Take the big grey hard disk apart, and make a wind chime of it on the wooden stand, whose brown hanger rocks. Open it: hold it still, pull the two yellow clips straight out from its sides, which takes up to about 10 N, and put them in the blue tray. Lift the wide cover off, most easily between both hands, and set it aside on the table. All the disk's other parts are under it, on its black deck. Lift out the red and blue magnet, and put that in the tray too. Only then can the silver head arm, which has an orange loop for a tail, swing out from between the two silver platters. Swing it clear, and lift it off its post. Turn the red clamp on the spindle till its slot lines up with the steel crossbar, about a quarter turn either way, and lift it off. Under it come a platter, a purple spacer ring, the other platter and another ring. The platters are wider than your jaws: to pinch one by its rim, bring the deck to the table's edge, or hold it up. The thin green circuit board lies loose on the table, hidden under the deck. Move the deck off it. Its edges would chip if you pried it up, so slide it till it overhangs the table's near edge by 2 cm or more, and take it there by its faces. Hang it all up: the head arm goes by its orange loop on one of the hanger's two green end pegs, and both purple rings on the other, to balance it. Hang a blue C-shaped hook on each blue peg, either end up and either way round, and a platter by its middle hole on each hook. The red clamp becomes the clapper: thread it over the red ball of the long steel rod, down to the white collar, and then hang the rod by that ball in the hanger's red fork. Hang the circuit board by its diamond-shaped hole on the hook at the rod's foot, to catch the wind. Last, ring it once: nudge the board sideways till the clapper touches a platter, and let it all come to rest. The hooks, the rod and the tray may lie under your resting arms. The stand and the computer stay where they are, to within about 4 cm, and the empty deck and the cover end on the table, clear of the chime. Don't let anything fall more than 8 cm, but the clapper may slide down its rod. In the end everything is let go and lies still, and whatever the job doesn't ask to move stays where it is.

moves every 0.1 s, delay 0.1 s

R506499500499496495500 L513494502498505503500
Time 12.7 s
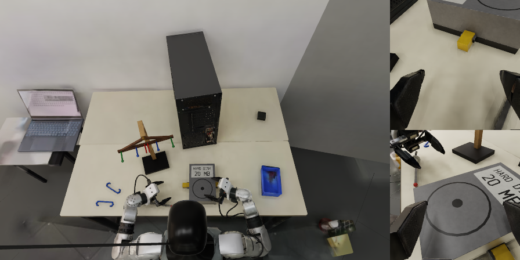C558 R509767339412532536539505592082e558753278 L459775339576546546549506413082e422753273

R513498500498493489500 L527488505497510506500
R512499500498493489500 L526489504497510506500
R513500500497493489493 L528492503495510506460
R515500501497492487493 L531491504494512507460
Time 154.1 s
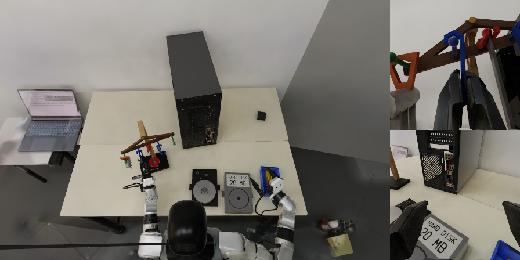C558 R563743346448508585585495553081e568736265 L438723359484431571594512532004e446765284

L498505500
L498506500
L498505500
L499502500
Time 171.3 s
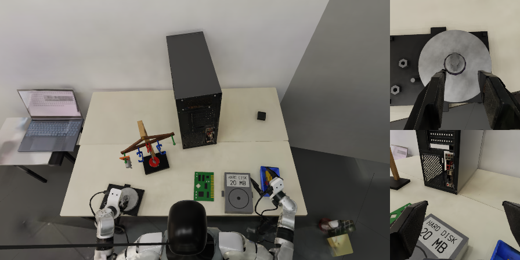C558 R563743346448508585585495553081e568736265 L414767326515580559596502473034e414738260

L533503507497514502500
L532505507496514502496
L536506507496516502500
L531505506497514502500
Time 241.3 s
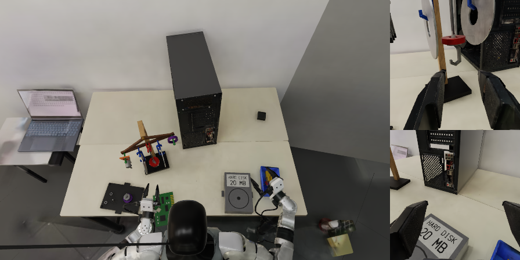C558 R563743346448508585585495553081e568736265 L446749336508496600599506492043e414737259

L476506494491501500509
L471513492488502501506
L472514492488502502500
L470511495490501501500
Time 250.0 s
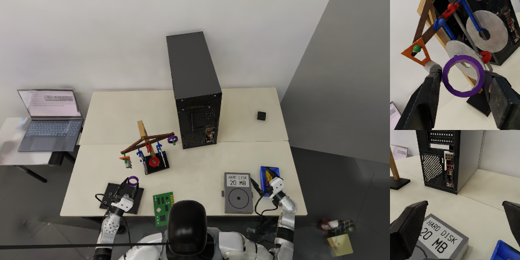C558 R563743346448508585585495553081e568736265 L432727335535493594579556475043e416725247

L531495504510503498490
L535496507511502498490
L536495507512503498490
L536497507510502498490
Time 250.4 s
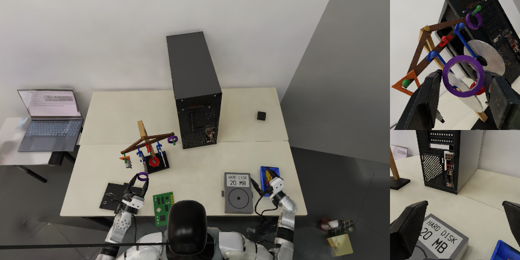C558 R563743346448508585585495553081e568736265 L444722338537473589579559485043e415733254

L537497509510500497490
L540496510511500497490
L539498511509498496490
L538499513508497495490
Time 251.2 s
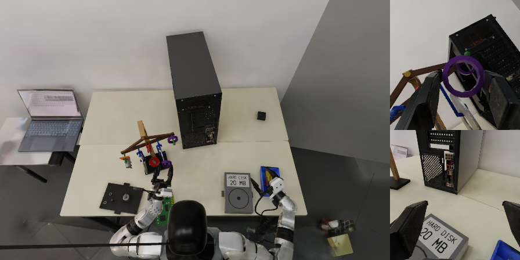C558 R563743346448508585585495553081e568736265 L468714348524445580587549508043e423752282

L518499510503495499490
L517490515504491498490
L518479522507487495490
L515483516506490497490
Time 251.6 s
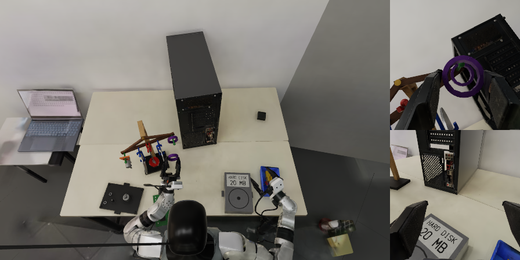C558 R563743346448508585585495553081e568736265 L474709355511439578588543521043e432756293

L507498506502495501490
L502501498
L503498496
L504497496
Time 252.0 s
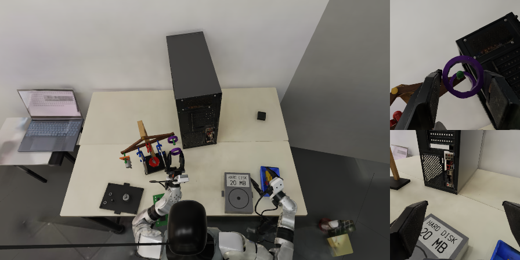C558 R563743346448508585585495553081e568736265 L475709357507438578586543526043e438756298

L504497496
L503497497
L502497497
L501497498
L501498498
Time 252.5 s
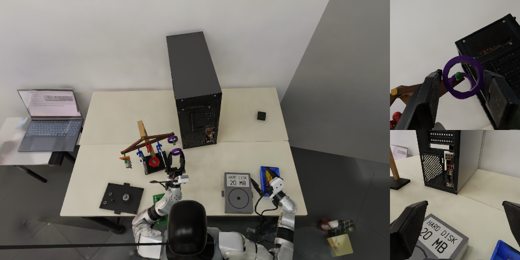C558 R563743346448508585585495553081e568736265 L476709357508438578586543526043e438756298

hold
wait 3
L497497507499498499490
L495495514497497499490
L493498521497497499490
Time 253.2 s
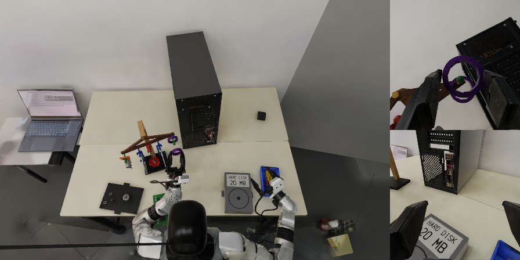C558 R563743346448508585585495553081e568736265 L476707357507436577586542527043e438756300

L492503523496499500490
L492504522
L493503519
L494502516
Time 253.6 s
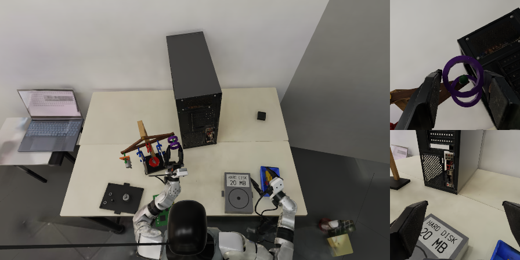C558 R563743346448508585585495553081e568736265 L474707364507438578586543527043e438754302

L495504513
L495505510
L496505509
L497506506
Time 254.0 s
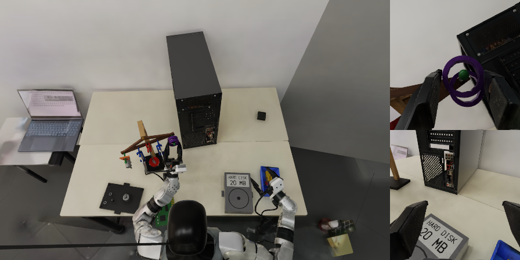C558 R563743346448508585585495553081e568736265 L473708367507438578586543527043e438754303

L498508504
L498508503
L498508503
L499506502
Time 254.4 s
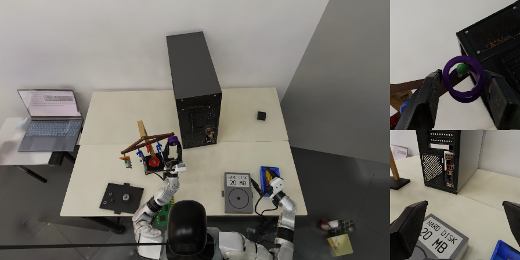C558 R563743346448508585585495553081e568736265 L472709368507438578586543527043e438754302

L499504502
L499504502
L498504502
L498504502
L499503502
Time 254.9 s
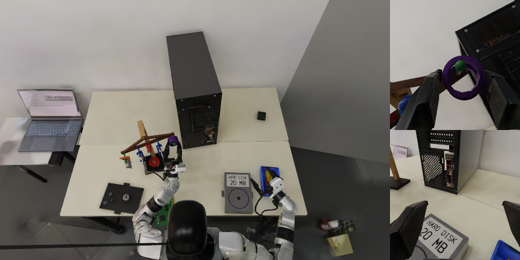C558 R563743346448508585585495553081e568736265 L472710368507439579586543527043e438754302

L499501501
hold
hold
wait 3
L500500500500500499514
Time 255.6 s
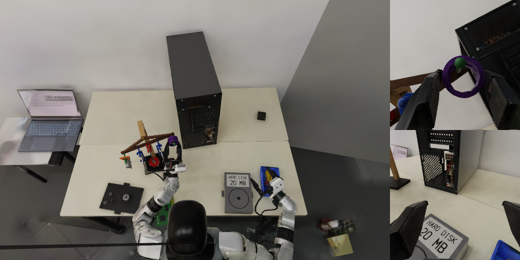C558 R563743346448508585585495553081e568736265 L472710368506439579586543527043e438754302

L500500500500500500513
L500500500500500500511
hold
hold
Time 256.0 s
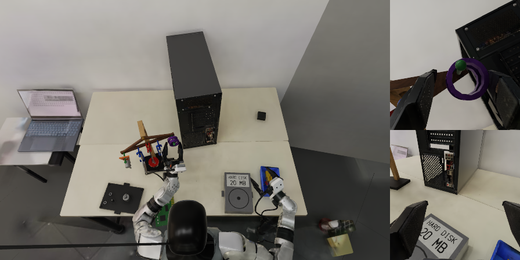C558 R563743346448508585585495553081e568736265 L472710368506439579586543527055e438754302

hold
hold
L499504486
L498507472
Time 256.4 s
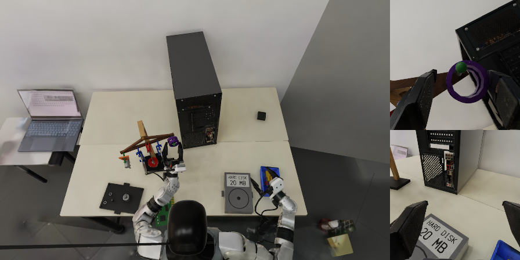C558 R563743346448508585585495553081e568736265 L472711368506440580586543526055e437755300

L494510463500502497500
L491509462501505495500
L494505474501505496500
L489506478501508491500
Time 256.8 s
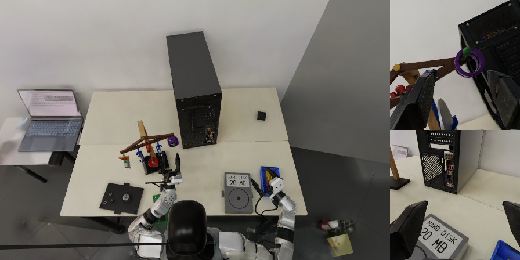C558 R563743346448508585585495553081e568736265 L468716356506441581589540523055e433758290

L482512479498511487500
L485511485498509489500
L486507483498510488500
L483511480496512485500
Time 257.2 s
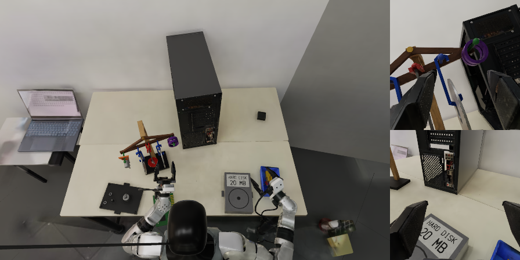C558 R563743346448508585585495553081e568736265 L463721351507443582595529513055e428758279

L480517475494514483500
L481513473495514481500
L483513472494513481472
L484514472493512481472
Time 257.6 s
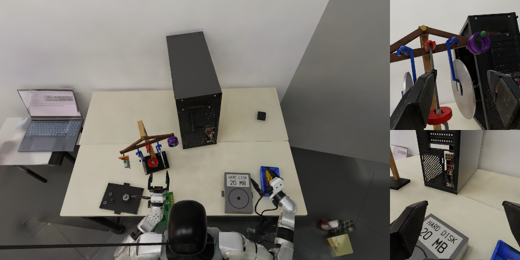C558 R563743346448508585585495553081e568736265 L456728342509450586599510496044e424754267

L486513472493511480479
L487513471493511480493
L489515471492510480500
L491517471491510480500
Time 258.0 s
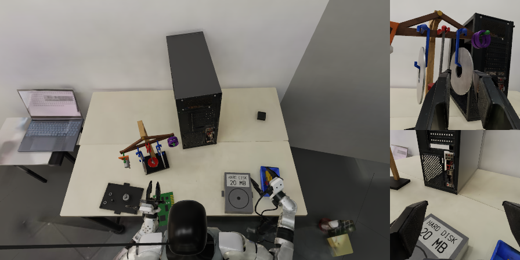C558 R563743346448508585585495553081e568736265 L451733332509457590598487484023e422748256

L493518472490509480500
L494519471490508480500
L495521471490507479500
L496522471489506479500
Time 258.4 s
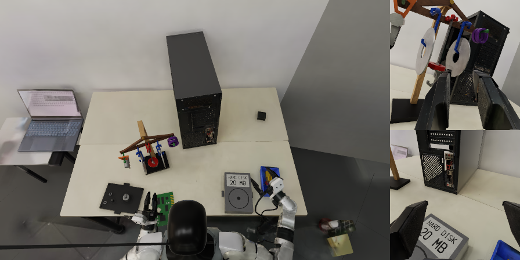C558 R563743346448508585585495553081e568736265 L449739322509464593590462477023e421742249

L498524471488506479500
L499525471488506479500
L501527471488505479500
L502530471487504479500e504497492
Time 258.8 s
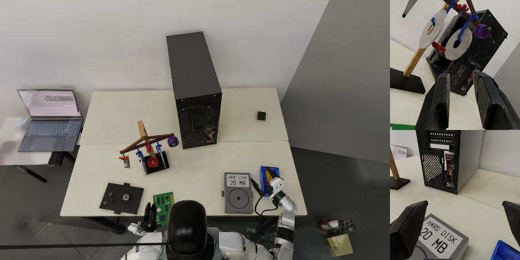C558 R563743346448508585585495553081e568736265 L448745314508472596578442476023e421740247

L504532472487503479500e506501493
L504534472487503479500
L506536473487503479500
L507538472486503479500
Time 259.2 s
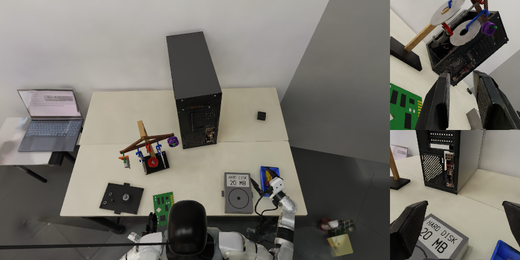C558 R563743346448508585585495553081e568736265 L449755306507479597557420479023e423741246

L508542472485501479500
L508543473486501478500e516497478
L510544475488501477500e524493468
L509542478490502478500
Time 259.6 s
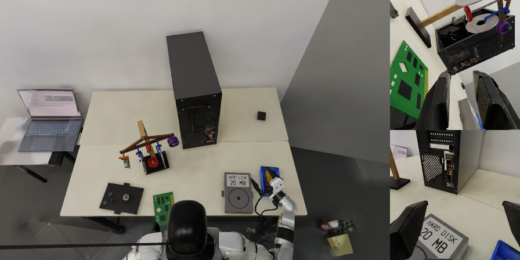C558 R563743346448508585585495553081e568736265 L451768298503491600534406490023e427743244

L508529486494502485500
L507527487494502487500
L508526487494502488500
L509528485493502488500
